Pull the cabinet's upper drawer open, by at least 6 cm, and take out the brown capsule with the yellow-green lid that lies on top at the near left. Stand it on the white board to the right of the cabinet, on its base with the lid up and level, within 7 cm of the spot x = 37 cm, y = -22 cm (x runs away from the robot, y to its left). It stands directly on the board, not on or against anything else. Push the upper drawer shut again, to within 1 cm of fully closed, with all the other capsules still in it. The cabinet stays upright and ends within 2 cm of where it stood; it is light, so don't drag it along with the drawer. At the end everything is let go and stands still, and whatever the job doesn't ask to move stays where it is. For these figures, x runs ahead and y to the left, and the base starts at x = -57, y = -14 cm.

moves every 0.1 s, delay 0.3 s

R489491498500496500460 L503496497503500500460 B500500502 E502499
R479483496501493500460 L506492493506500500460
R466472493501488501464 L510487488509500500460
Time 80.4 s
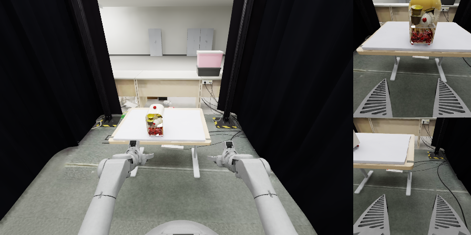C530 R566662413500565576600498502119e556602267 L449658414499563578600501501119e441602266 E500530

R457466490501485501489 L512484484511500500460
R455462490501484501495 L513483482512500500463
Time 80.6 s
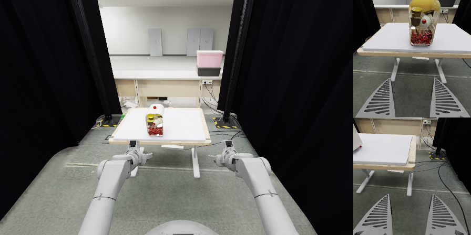C530 R563659413498565576600498505088e557602267 L450656414499561579600500501088e441602264 E500530

R455461491501484501500 L513484481512500501487
R455459492502484500500 L513484481512500501500
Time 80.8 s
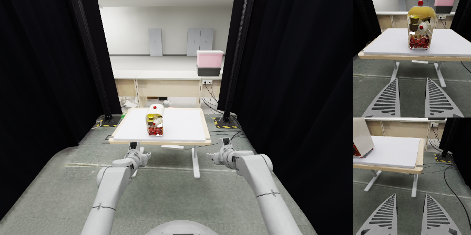C530 R555653412490564576599499514067e559602266 L452653412499555583600500501055e442603258 E500530

R454459492502484500500 L512484482512500500500
R455459492502484501500 L512483482512500500500
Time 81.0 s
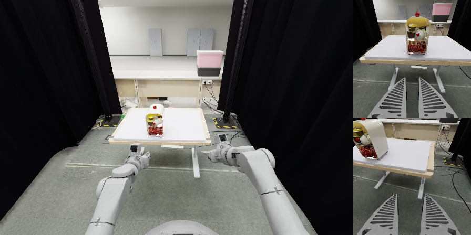C530 R546646409481564575597500525064e562603266 L455649409499547588600500501029e443604250 E500530

R456458493502484501500 L512483482512500500500
R456458493502484500500 L513484482512500500500
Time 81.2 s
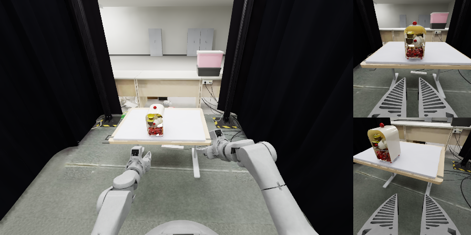C530 R538640408474563573594500533064e564602268 L457646407499541591600501501029e444604245 E500530

R455458493502484500500 L513484482512500501500
R463464495502487500500 L511487484510500501500
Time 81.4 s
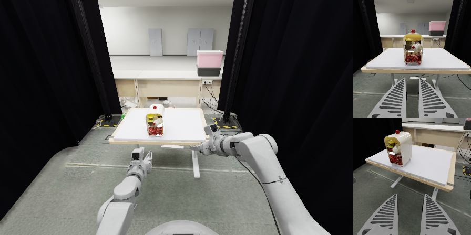C530 R527630405463562570589500546064e568601272 L460641403499531595600501501029e445604238 E500530

R470470497502490500500 L508490487508500500500
R480480497501493500500 L505493492506500500500
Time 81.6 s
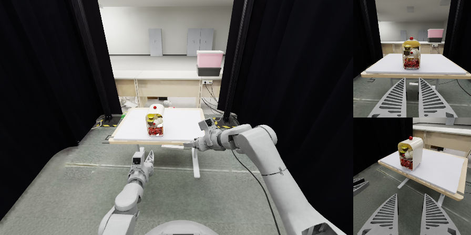C530 R517622403455561565583500556064e570599277 L463637400499522597600501500029e445603234 E500530

R487486498501495501500 L504496494504500500500
R494494499 L502498497
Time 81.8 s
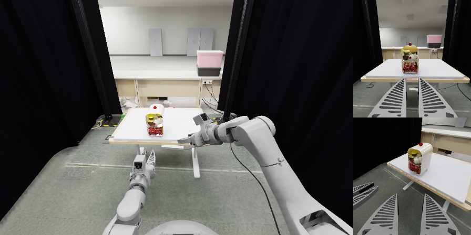C530 R510616402450560562578500563064e571597282 L465634397499516599600501501029e446603231 E500530

R497498499
R498500499
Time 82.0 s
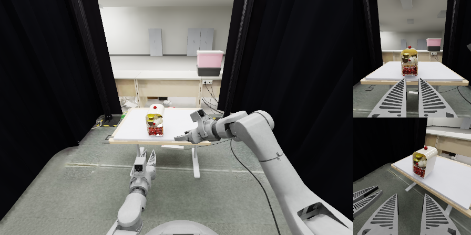C530 R506612402447559560575499566064e572596285 L466633395499512599600501501029e446603230 E500530

R497500499
R497500499
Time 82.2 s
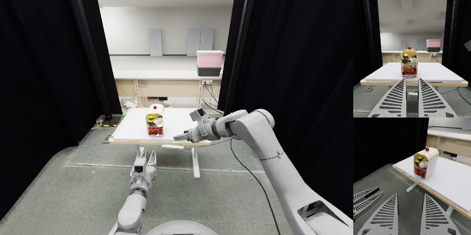C530 R506611402446559560574500567064e572596285 L466633395499511599600501501029e446603230 E500530

R498500499
hold
hold
